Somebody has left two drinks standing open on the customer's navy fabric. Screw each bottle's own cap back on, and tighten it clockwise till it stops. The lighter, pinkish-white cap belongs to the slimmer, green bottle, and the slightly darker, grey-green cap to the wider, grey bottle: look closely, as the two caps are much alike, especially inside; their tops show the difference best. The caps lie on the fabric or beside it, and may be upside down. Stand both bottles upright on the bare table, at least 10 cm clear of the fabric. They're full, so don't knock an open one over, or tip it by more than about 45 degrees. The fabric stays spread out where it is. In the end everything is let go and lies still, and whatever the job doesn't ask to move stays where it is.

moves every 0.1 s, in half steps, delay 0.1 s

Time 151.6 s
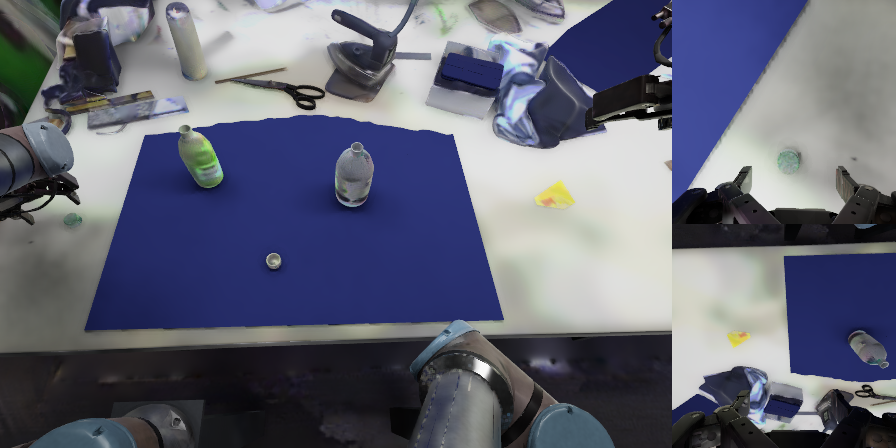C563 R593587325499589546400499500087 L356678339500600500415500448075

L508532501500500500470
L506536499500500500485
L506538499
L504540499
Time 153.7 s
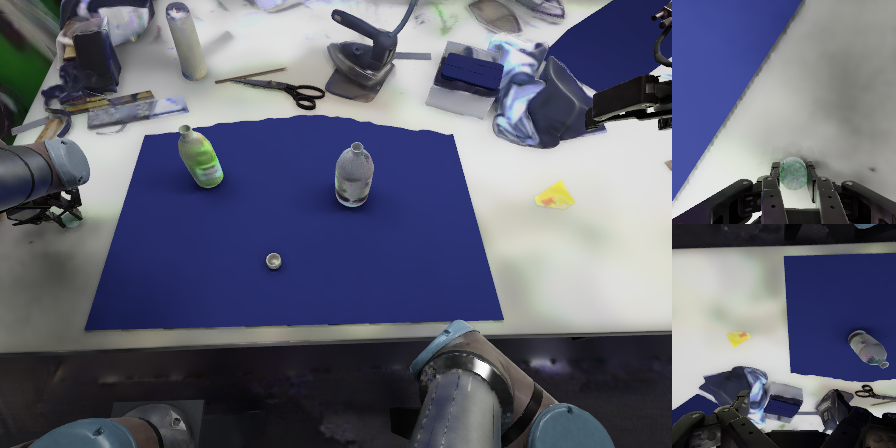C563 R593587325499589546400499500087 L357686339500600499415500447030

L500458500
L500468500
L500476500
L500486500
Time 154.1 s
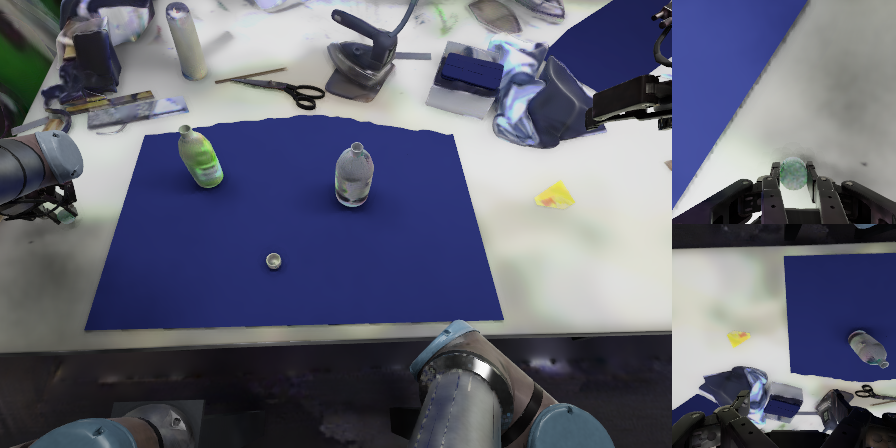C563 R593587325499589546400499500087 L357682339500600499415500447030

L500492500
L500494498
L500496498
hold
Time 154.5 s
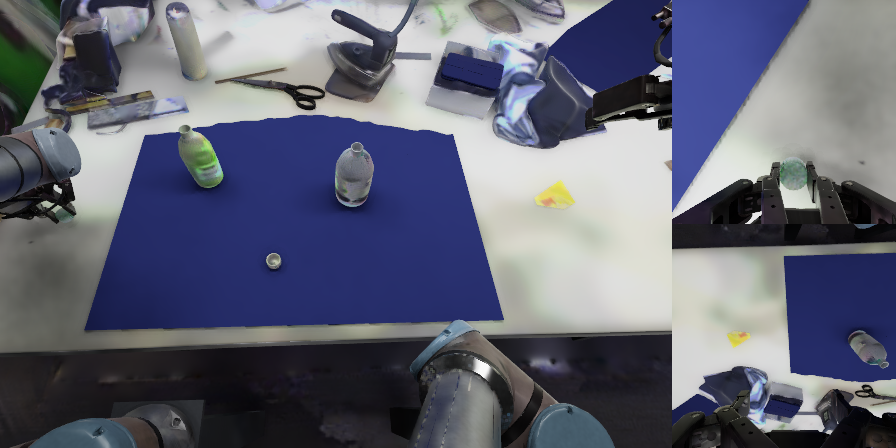C563 R593587325499589546400499500087 L357681339500600499415500447030

hold
hold
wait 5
L530490504500508500490
L602468503500528500490
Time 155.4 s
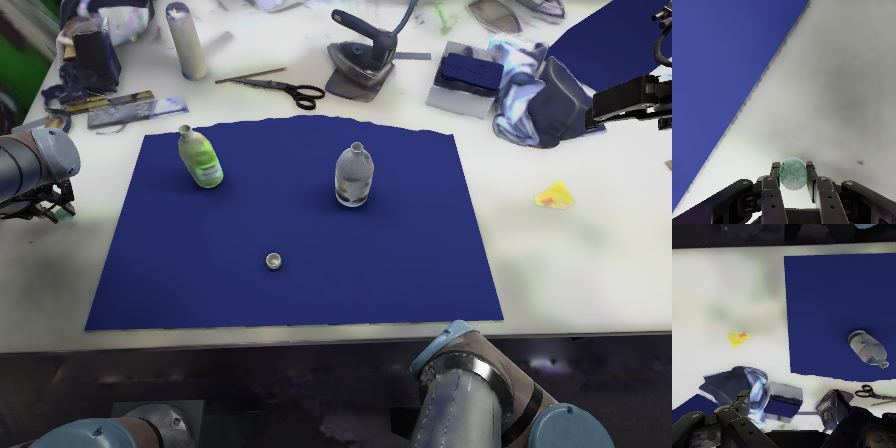C563 R593587325499589546400499500087 L358680339500600499415500448030

L695440491500556500490
L774420467500580500490
L737434464500570500490
L752436436500580500490
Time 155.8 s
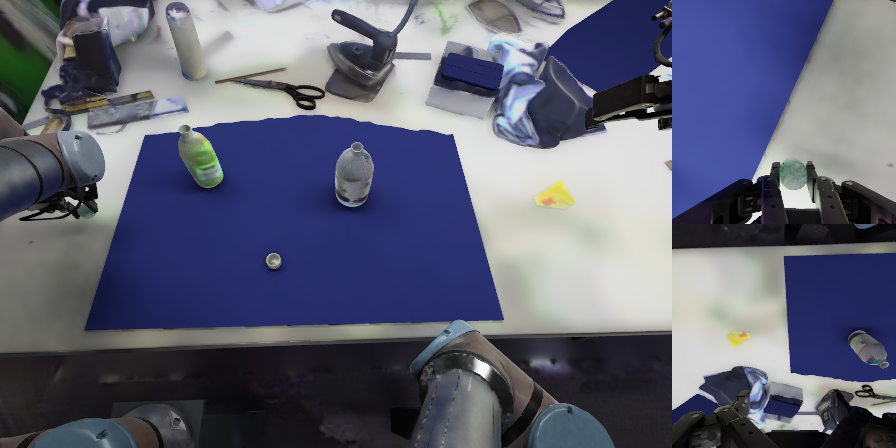C563 R593587325499589546400499500087 L382673338500600499405500469030

L731446417500578500490
L694458418500568500490
L637472435500550500490
L582484456500530500490
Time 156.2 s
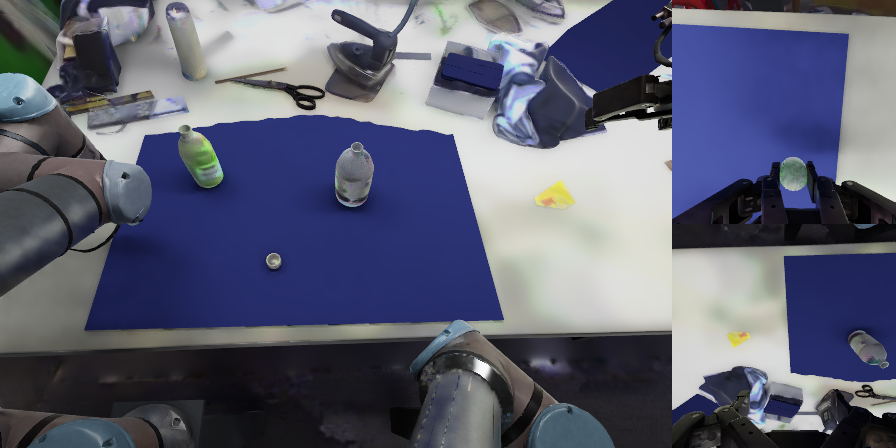C563 R593587325499589546400499500087 L407667329500600499400500499030

L542492475500516500490
L520496488500508500490
L509498495
L504500499
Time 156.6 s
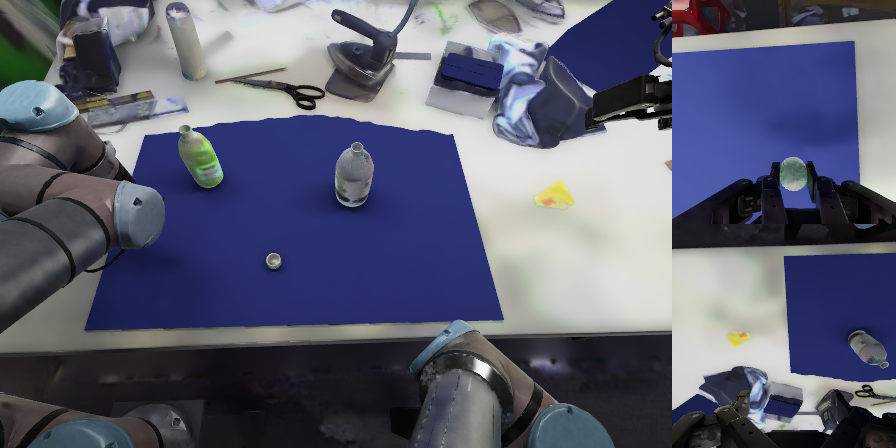C563 R593587325499589546400499500087 L413666326500600499400500506030

hold
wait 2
L509494511500504500490
L537480539500516500490
L586460582500534500490
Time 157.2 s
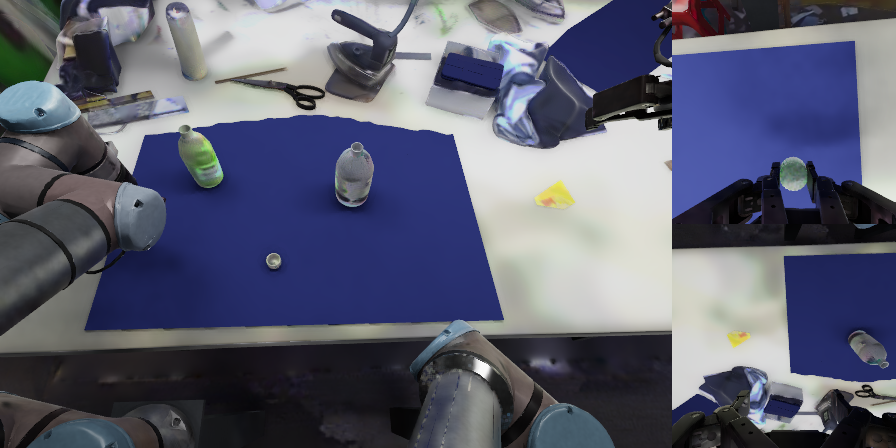C563 R593587325499589546400499500087 L414666327500600499400500507030

L647436624500556500490
L714416657500576500490
L685430629500566500490
L735420635500578500490
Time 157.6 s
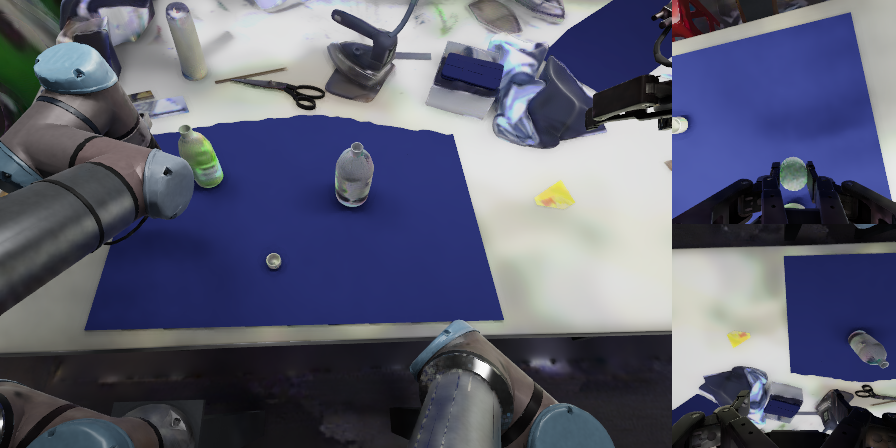C563 R593587325499589546400499500087 L432658342500600500405500531030

L680442594500558500490
L735430599500572500490
L683448570500554500490
L741434569500570500490
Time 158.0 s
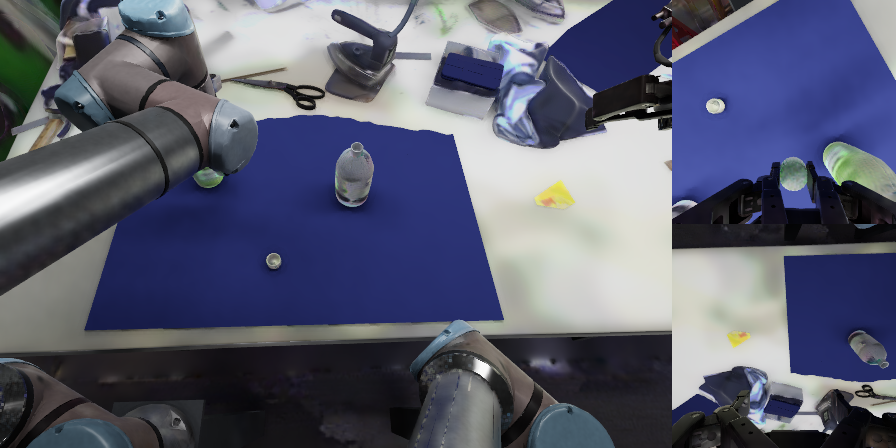C563 R593587325499589546400499500087 L456650354500600500417500556030

L787428559500580500490
L738442543500566500490
L765440526500572500490
L763444508500570500490
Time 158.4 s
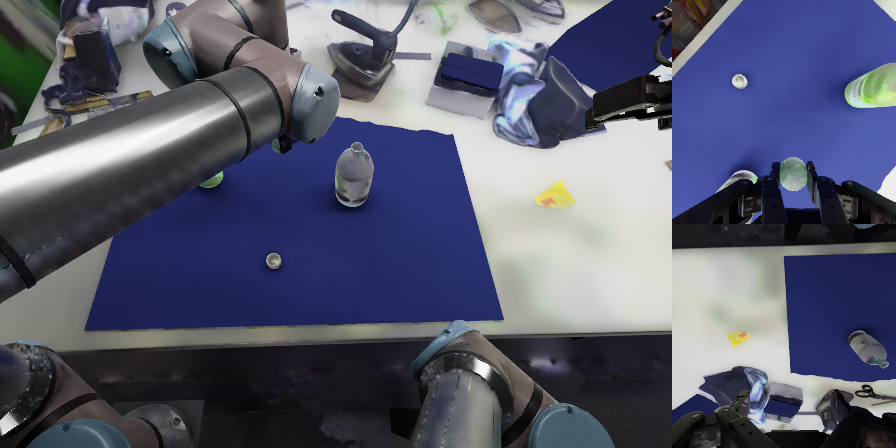C563 R593587325499589546400499500087 L486642361500600500437500577030

L706458500500554500490
L691462490500550500490
L645472488500538500490
L600482489500526500490
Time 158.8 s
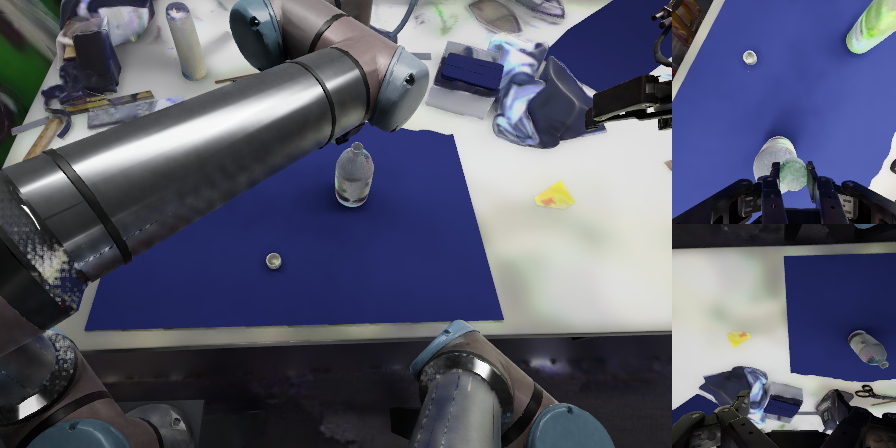C563 R593587325499589546400499500087 L512637361500600500457500590030

L563488494500516500490
L533494496500510500490
L516498500
L508500501
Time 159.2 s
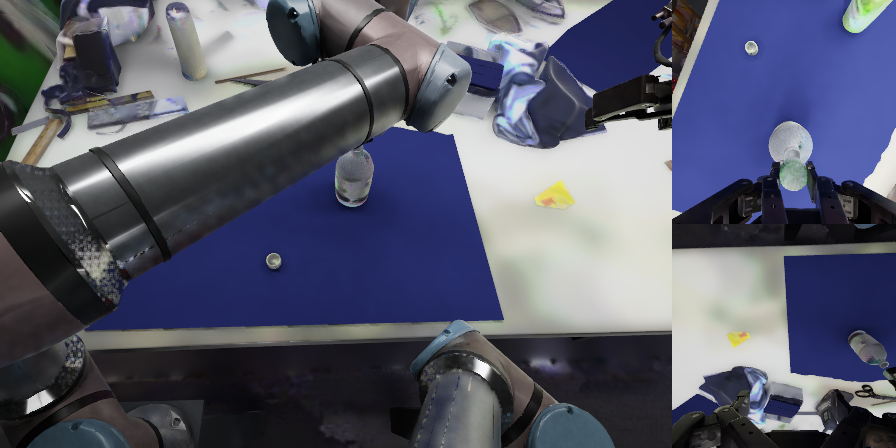C563 R593587325499589546400499500087 L519635360500600500463500593030

L504502501
hold
hold
hold
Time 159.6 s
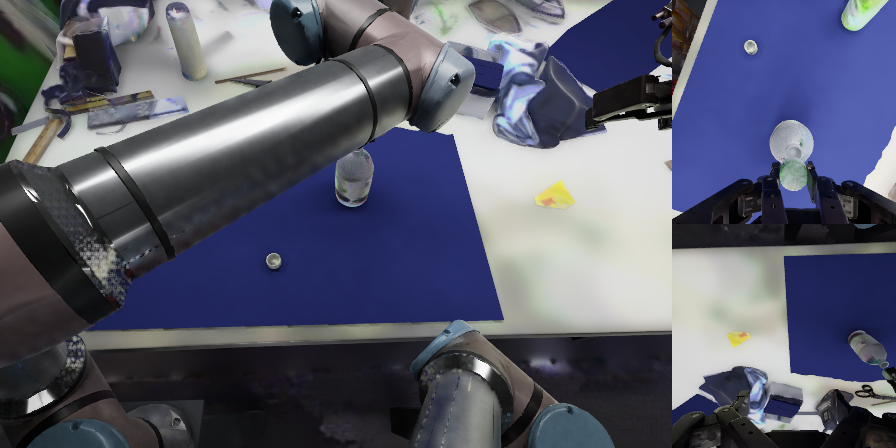C563 R593587325499589546400499500087 L520635360500600500464500593030

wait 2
R498504504499500504500
R492512517496504512500
R483526534490508527500
R471544557482514542500
R454560579472520557500
R437582599461526572500
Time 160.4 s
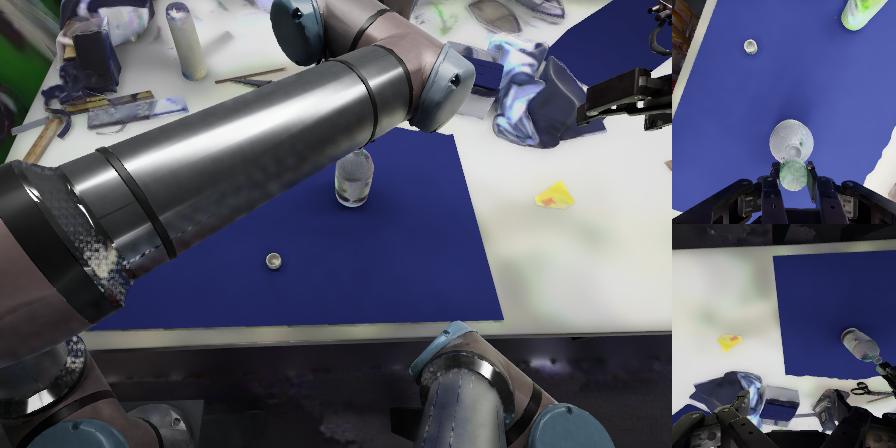C563 R590591329489590543401486504087 L520635360500600500464500593030

R417600612449532582500
R398620622434538588500
R379636626422542591500
R361652623408546587500
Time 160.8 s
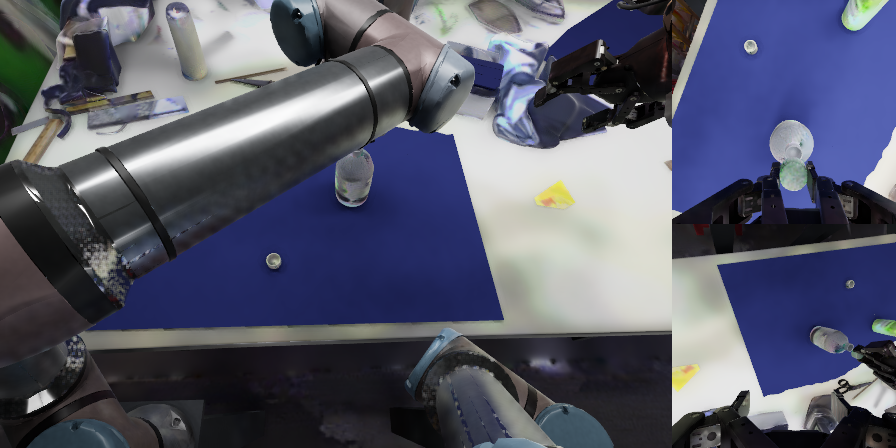C563 R580604343462589526413456524087 L520636360500600500464500593030

R348666618395548581500
R335676606386548572500
R371636578409536553500
R367640565406534544500
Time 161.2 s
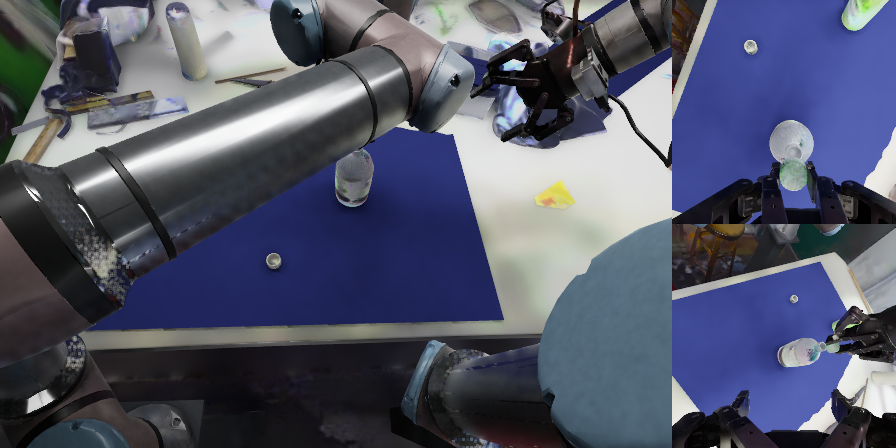C563 R563623357436577500438449560087 L520636360500600500464500593030

R364642553405532536500
R357650546399532533500
R356652538398530527500
R365642527405526520500
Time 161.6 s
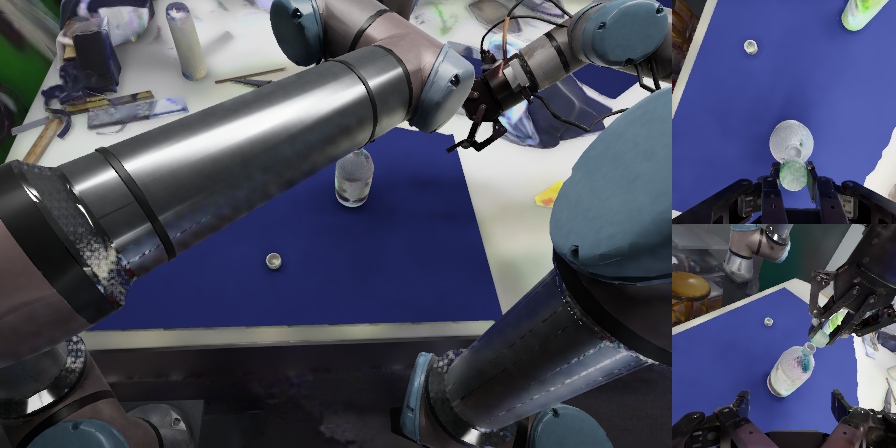C563 R546640363424562481455469584087 L520635360500600500464500593030

R387622518418520514500
R414592509438514508500
R445560505459508505500
R467534502477504503500
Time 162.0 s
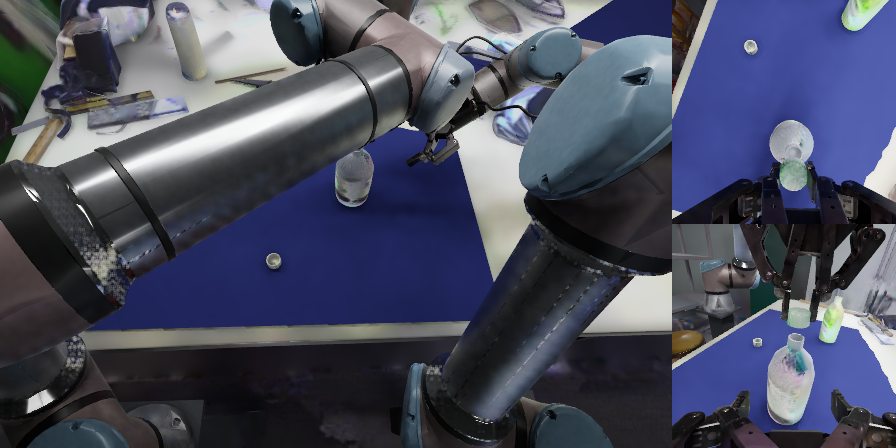C563 R534654365418549469463496593087 L520635360500600500464500593030

R484516502488502502500
R492508501
R496504501
hold
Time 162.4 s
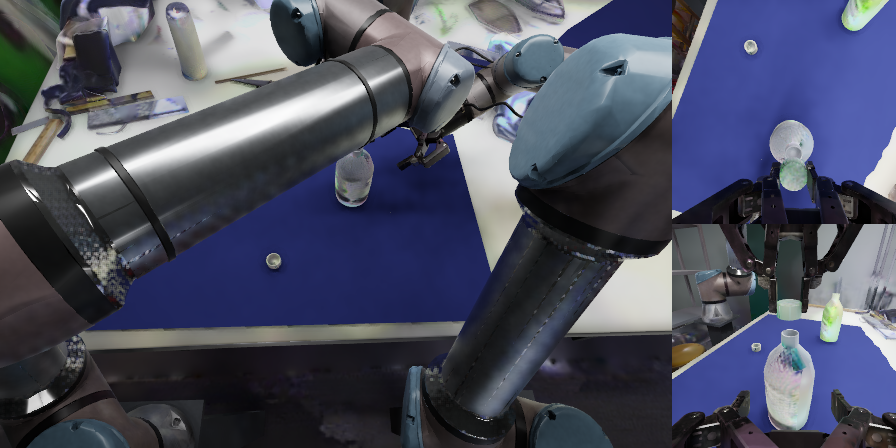C563 R532656365418547468463500593087 L520635360500600500464500593030

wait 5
R496502499
R490504497
R483508494
R475514491
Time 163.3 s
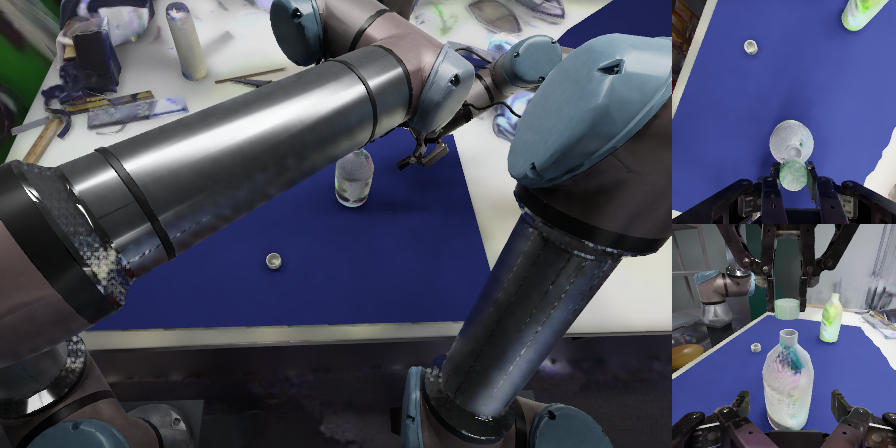C563 R531656366418547468464500593087 L520635360500600500464500593030

R470518486
R466518483
R464518483
R464518483
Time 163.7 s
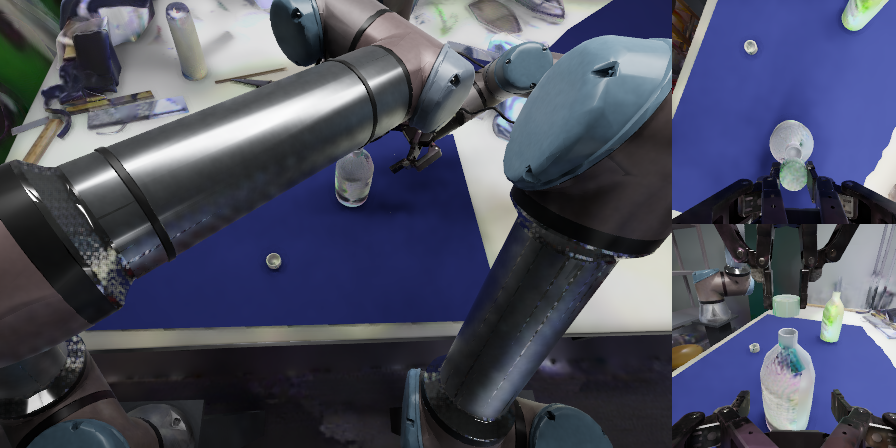C563 R527658364418547467463500593087 L520635360500600500464500593030

R464518483
R464520483
R474514487
R474514487
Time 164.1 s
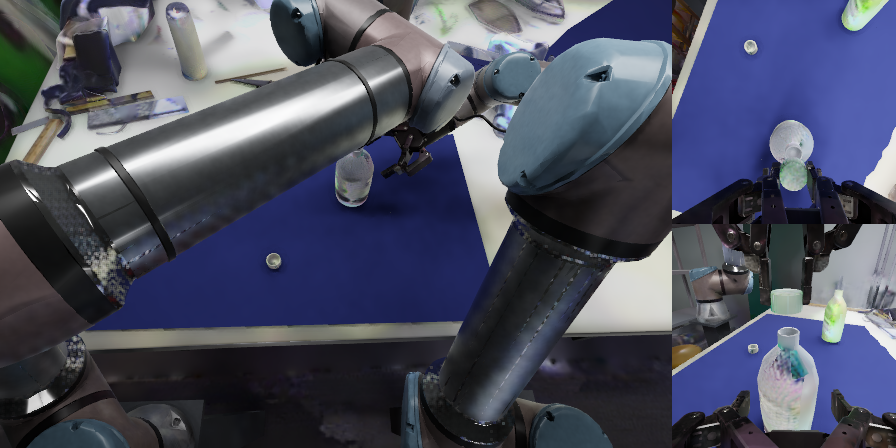C563 R523661363418547467463500593087 L520635360500600500464500593030

R475514489
R477512489
R477512489
R477512489
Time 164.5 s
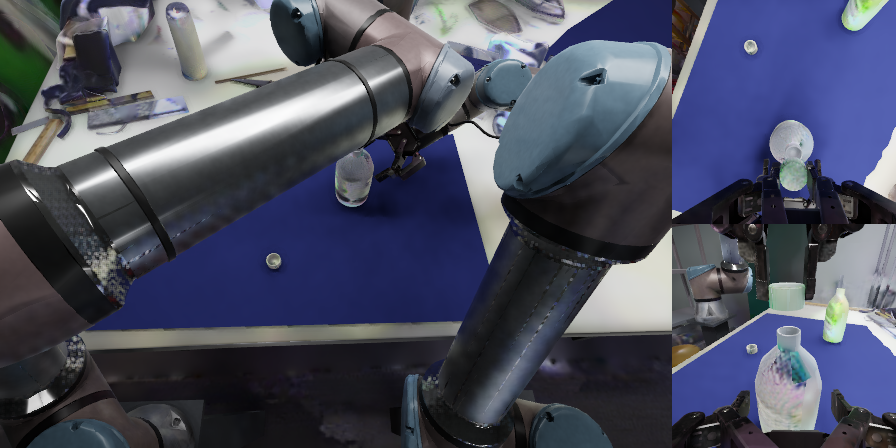C563 R520662361418547468463500593087 L520635360500600500464500593030

R479512489
R483510490
R483508490
R485508490
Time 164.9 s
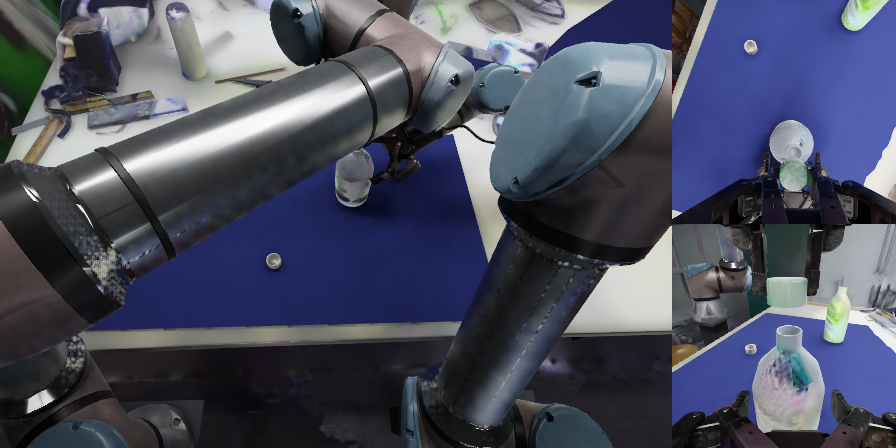C563 R518664361418547468463500593087 L520635360500600500464500593030

R485508492
R485508492
R487508492
R489506493
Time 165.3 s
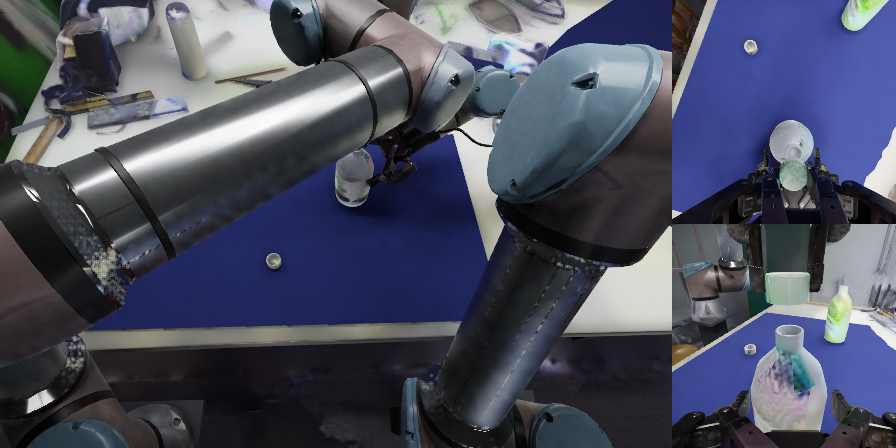C563 R516664360418547468463500593087 L520635360500600500464500593030

R491506493
R491506493
R491506493
R491506495
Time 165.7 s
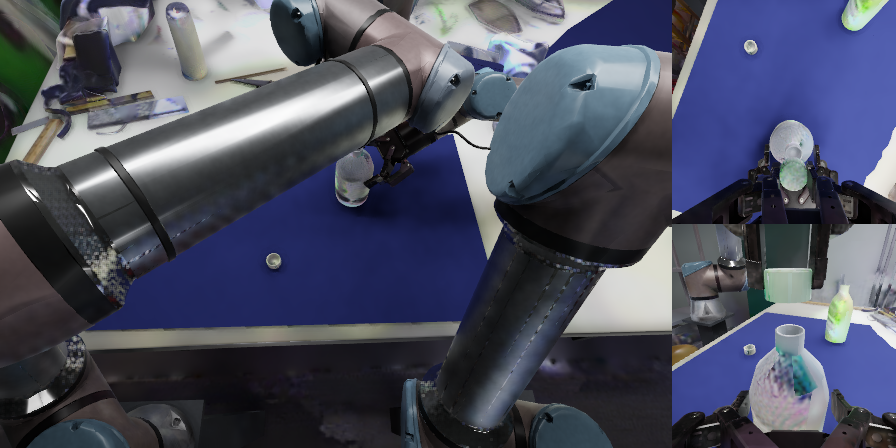C563 R515665359418547468463500593087 L520635360500600500464500593030

R493504495
R493504495
R493506495
R493506495
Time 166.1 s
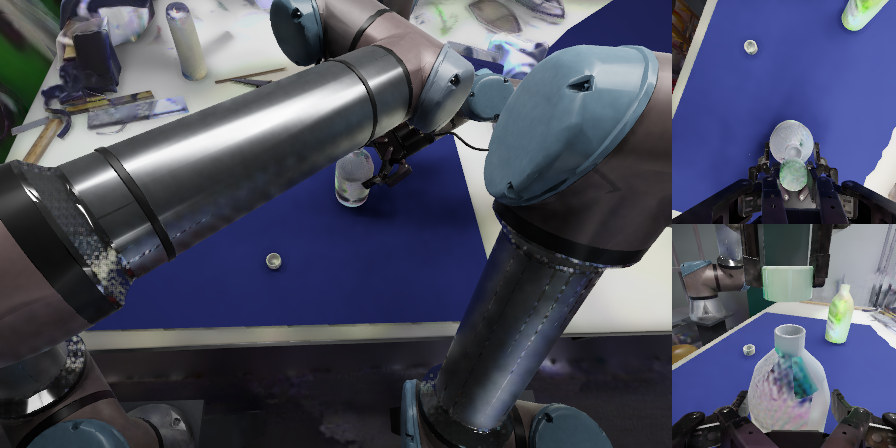C563 R514665359418547468463500593087 L520635360500600500464500593030

R493506493
R493506493
R493506493
R493506493
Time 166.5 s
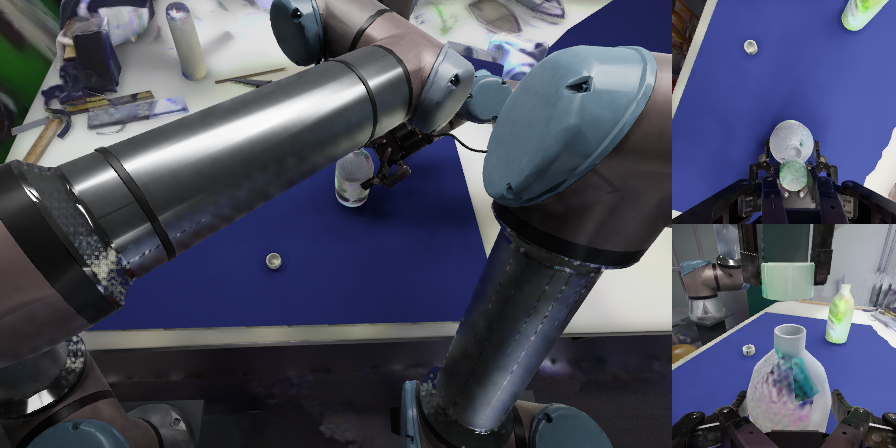C563 R513666359418547468463500593087 L520635360500600500464500593030

R495506495500500500462
R495504495500500500462
R497504496500500500462
R497504496
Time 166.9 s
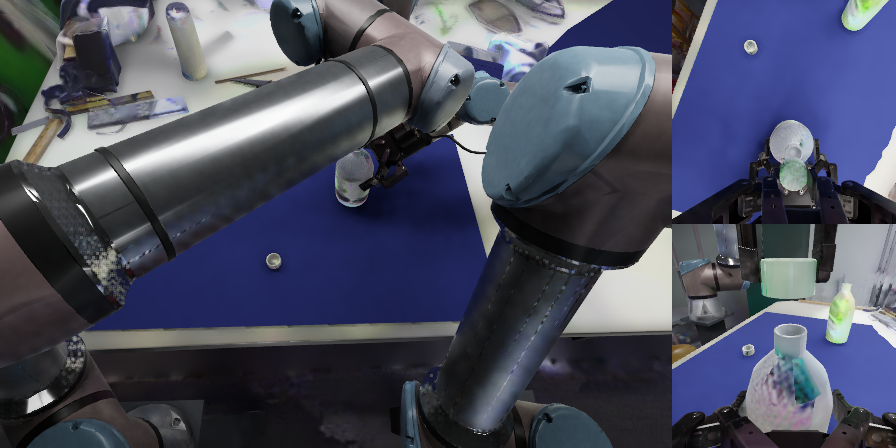C563 R513666359418547468464500593079 L520635360500600500464500593030

R499502496500500500471
R499502496500500500471
R499502496500500500471
R499502496
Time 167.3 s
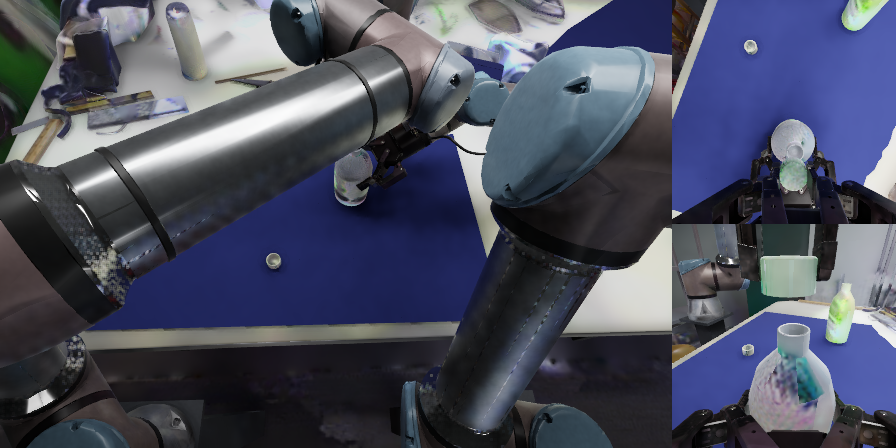C563 R512667359418547468464500593079 L520636360500600500464500593030

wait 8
L496504499
L492508501
L486516500
L480522499
L482520500
L484520498
L488522498
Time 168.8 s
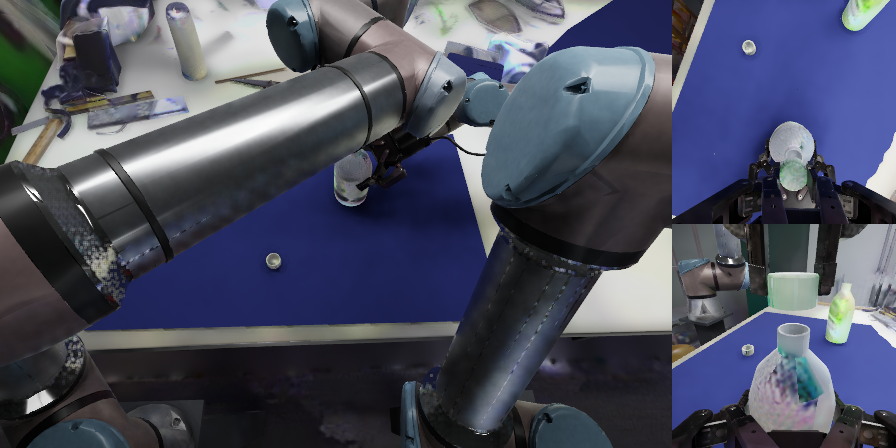C563 R512667358418547468464500593079 L518638360500600500464500593030

L490522499
L492524499
L494522499
L496522499
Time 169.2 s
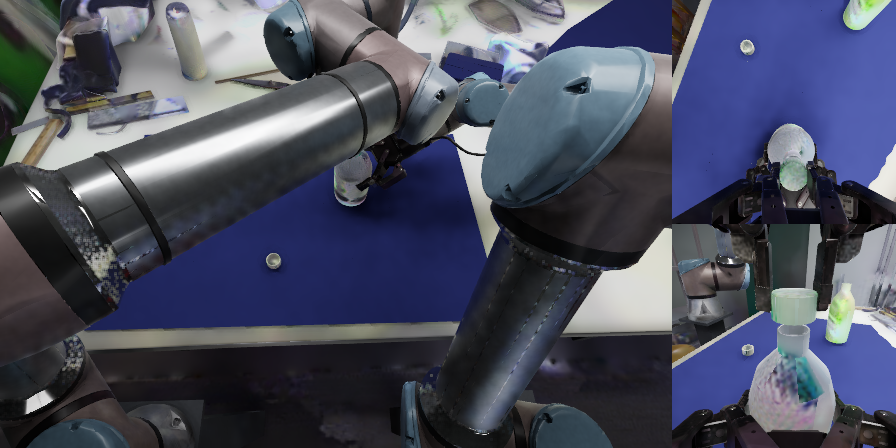C563 R512667358418547468464500593079 L517641360500600500464500593030

L496522499
L498518500
L498518500
L498516500
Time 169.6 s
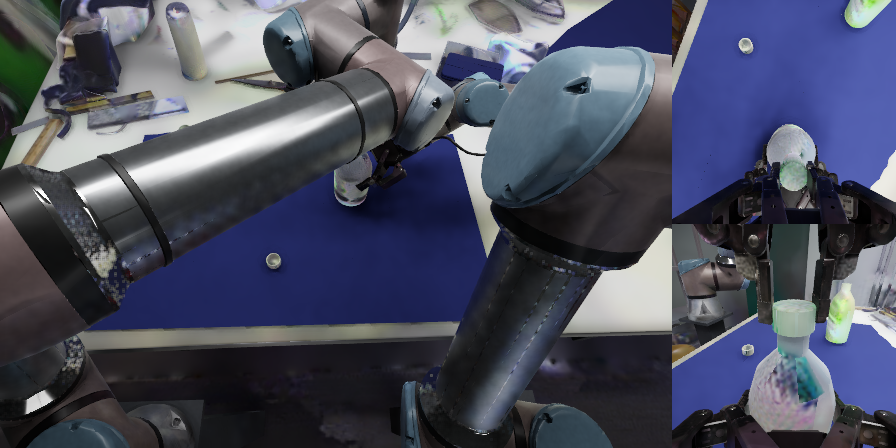C563 R512667358418547468464500593079 L517643360500600500464500593030

L498516500
L500516500
L500514500
L500514500
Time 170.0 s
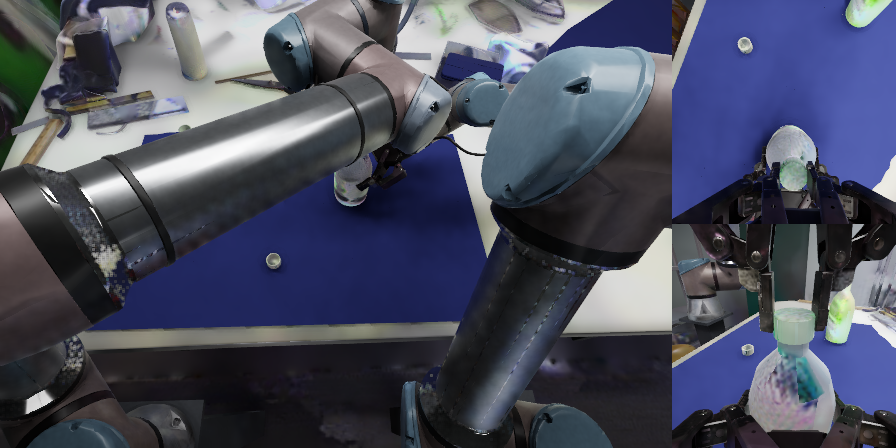C563 R513667359418547468464500593079 L516644360500600500464500593030

L500512500
L500512500
L500512500
L500512500
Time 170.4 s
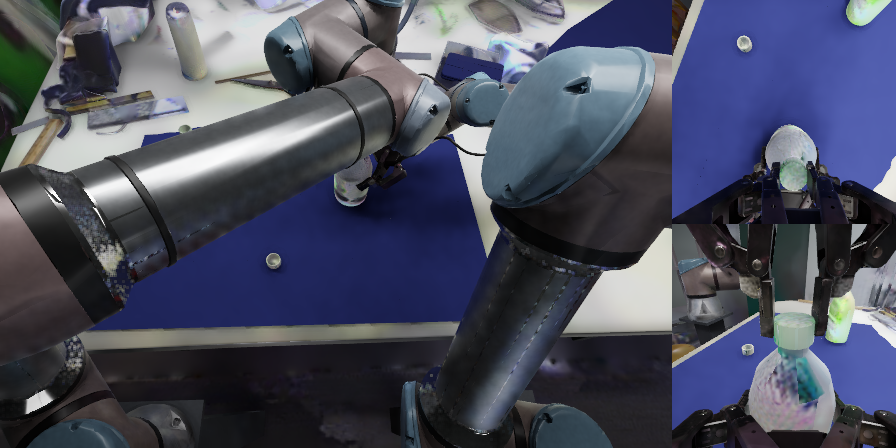C563 R513667359418547468464500593079 L517645360500600500464500593030

L500514500
R499500496 L498512498
R499500496 L498512498
R499500496 L498512498500544502490
R499500496 L498512498500588502490
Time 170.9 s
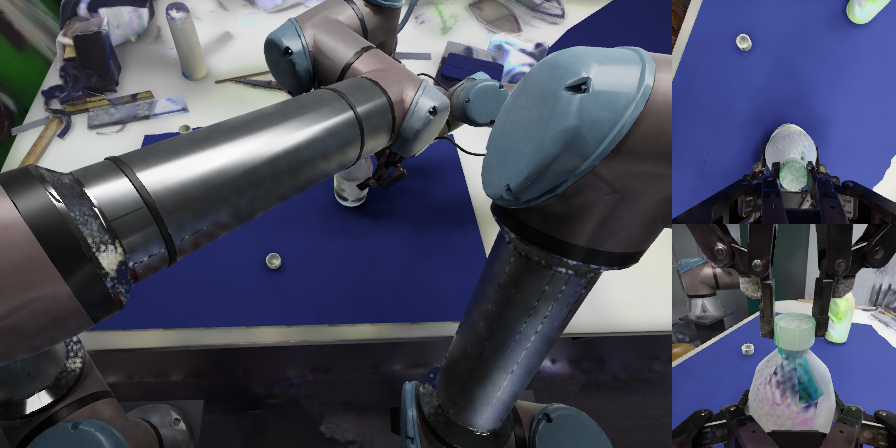C563 R513667359418547468464499593079 L517645360500600501465500594030

R499500496 L499512496500630502490
R499500496 L497512496500658502490
R499500496 L497512496500672502490
R499500496 L497512496500680502490
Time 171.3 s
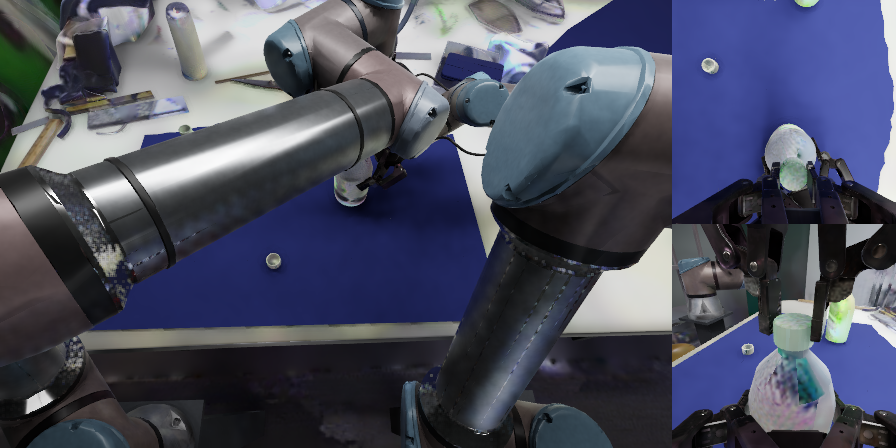C563 R513667359418547468464499593079 L517645360501600501518499598030

R499500496 L497510496500684502490
R499500496 L495510495500686502490
R499500496 L495510495499690504490
R499500496 L495510495498694504490
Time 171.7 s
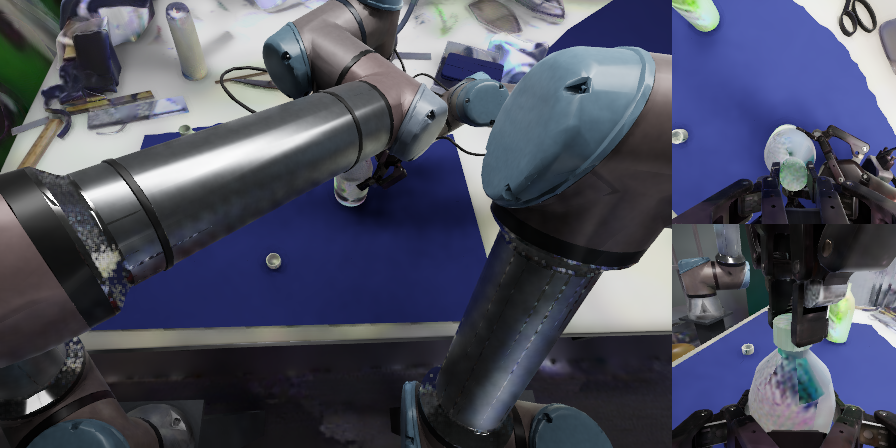C563 R513667359418547468464499593079 L517645360501600501578499562030

R499500496 L495510495498698504490
L496506498500702502490
L496504498498704502490
L496504498500708500490
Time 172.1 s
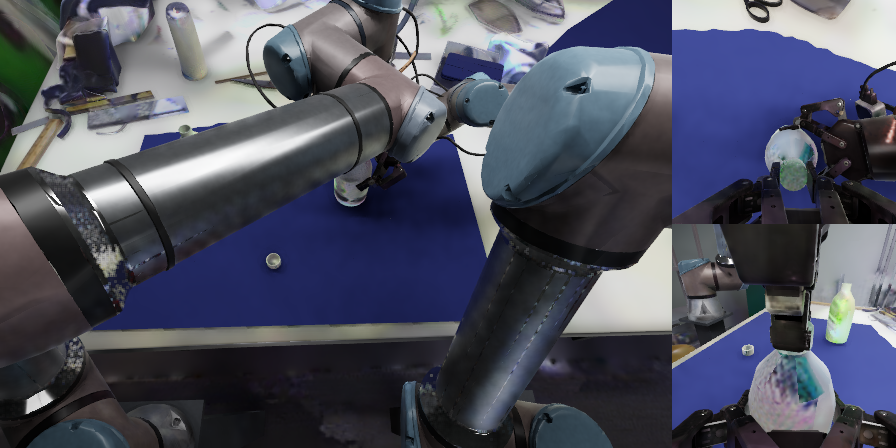C563 R512666358417547468464500593079 L516646360500600500600500496030

L496502499500712500490
L496502499500716500490
L496500501500720500490
L496500501500724500490
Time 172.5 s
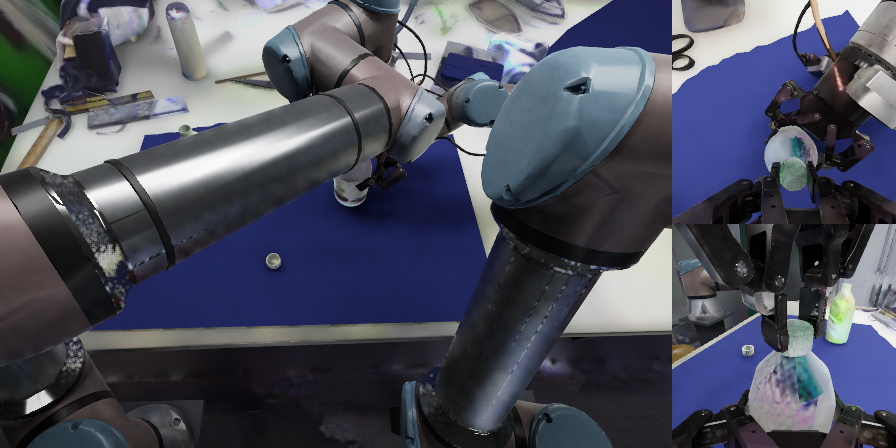C563 R512667358418547468464500593079 L516647359500600500573500432030

L496500501500682500490
L498500502500642500490
L498500502500602500490
L498500502500564500490
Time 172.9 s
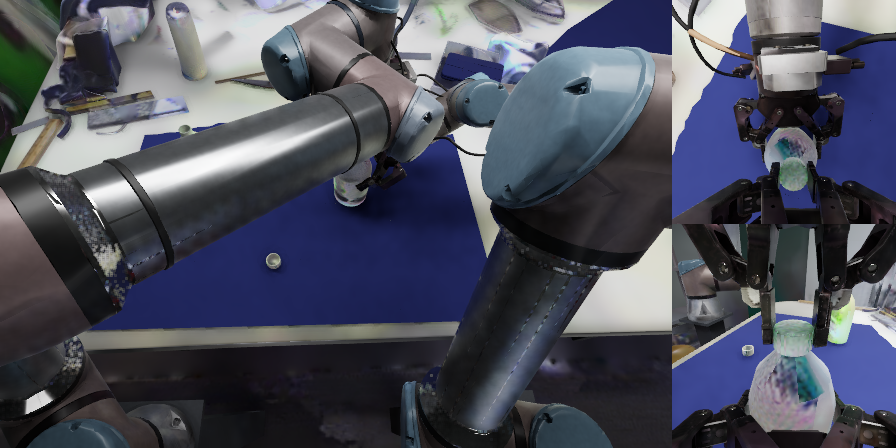C563 R512666358417547468464500593079 L516647359500600500517500401031

L498500502500534500490
L498500502500516500490
L498500502500506500490
hold
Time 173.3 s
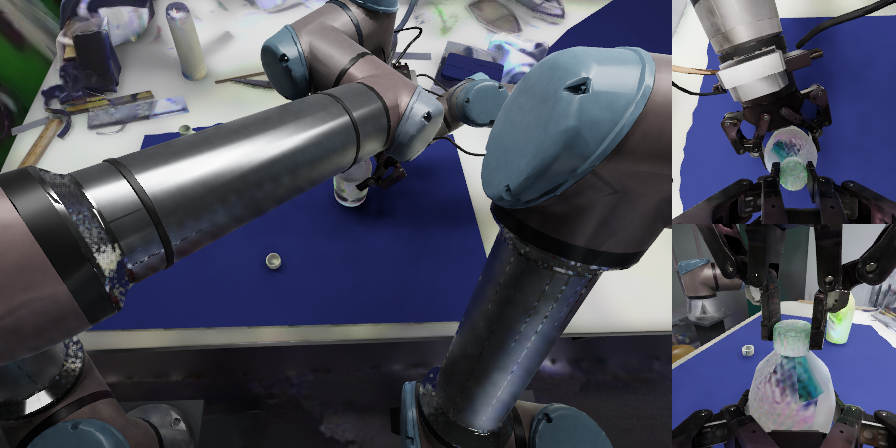C563 R512666358417547468464500593079 L516647360500600500503500400030

hold
hold
hold
L498498502500500502516
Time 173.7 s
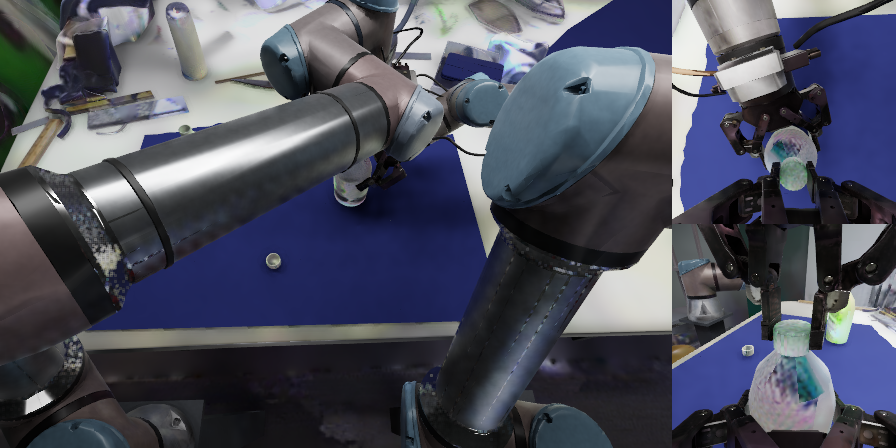C563 R512666358417547468464500593079 L516647360500600500502500400030

L498498502500500502516
L498494502500500502516
L498492502500498500516
L500484500500498500511
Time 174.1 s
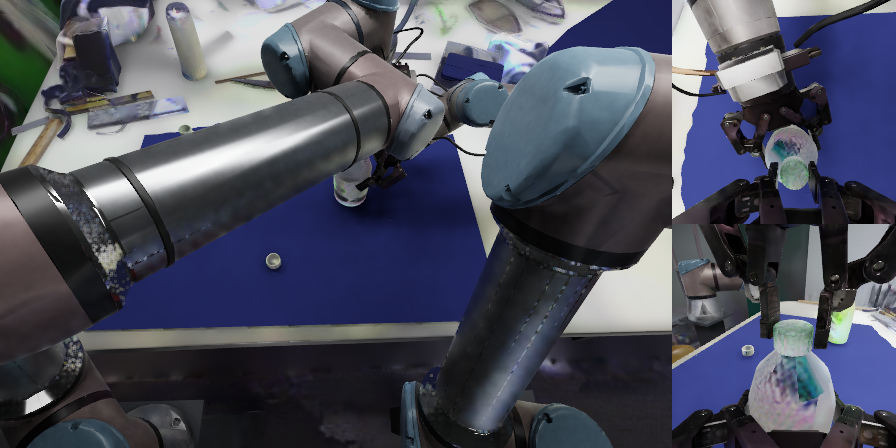C563 R512666358417547468464500593079 L516646360500600500502500400046

L500478498
L502468498
L502462498
R502498498 L502456498
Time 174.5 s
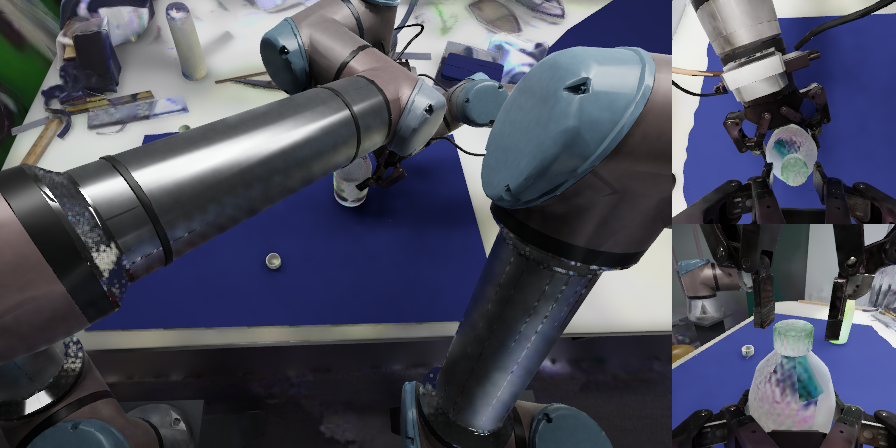C563 R512666358417547468464500593079 L515644360500600500502500400046

R502496498 L502456498
R502494498 L500464498
R502488498 L500464498
R502482500 L500462498
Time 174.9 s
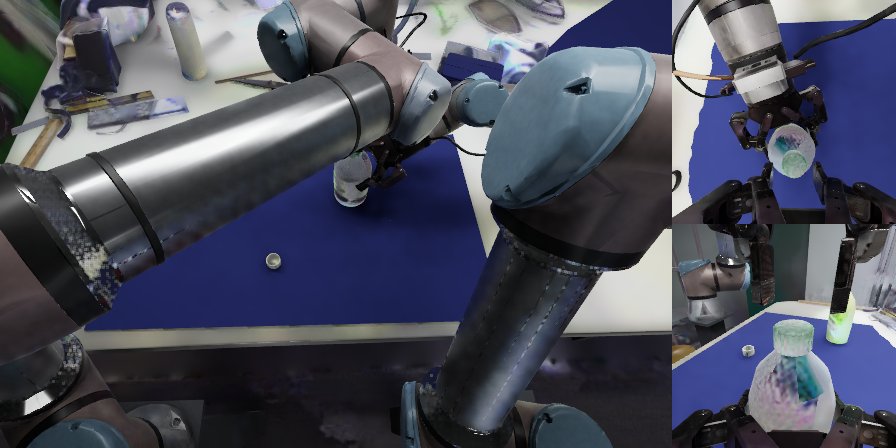C563 R512666358418547468464500593079 L515640360500600500502500400046

R502476502 L502458498
R502470502 L502456498
R501466504 L502454498
R501464504 L502452498
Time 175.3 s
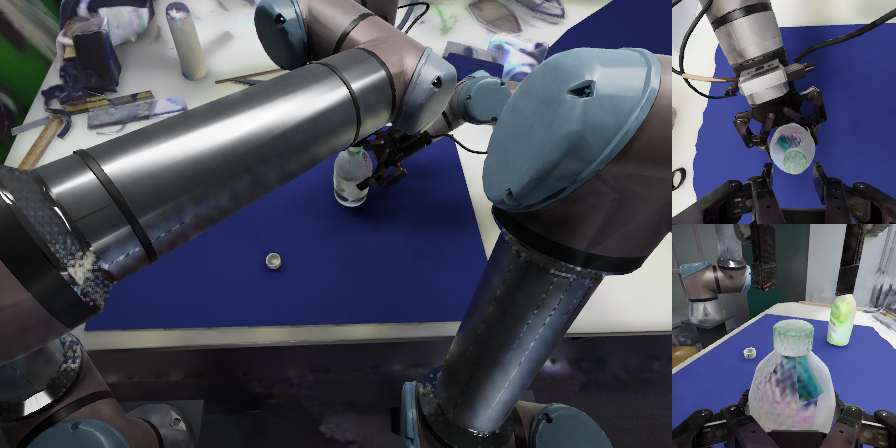C563 R512664357418546467464501593079 L515635360500600500502500400046

R501464504 L502452498
R501464504 L502452498
R501472504 L500462498
R501478504 L500474498
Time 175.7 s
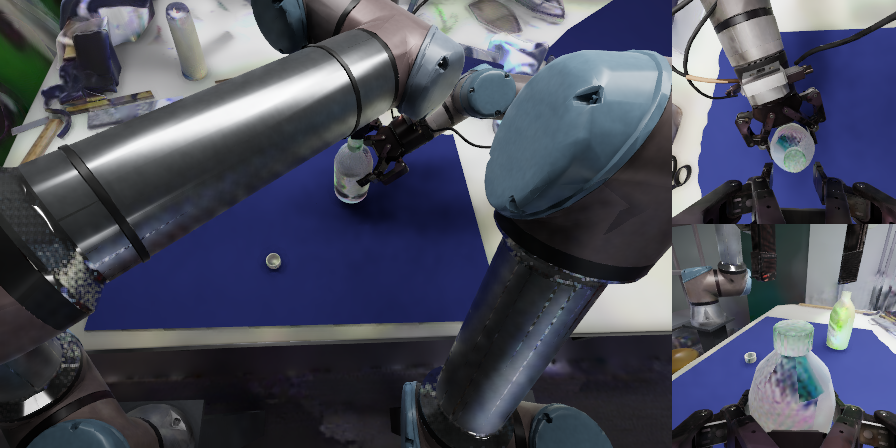C563 R512660357418546467464501593079 L515630360500600500502500400046

R501486504 L500484498
R501490504 L500490498
R501492506 L502494498
R501494506 L502494498
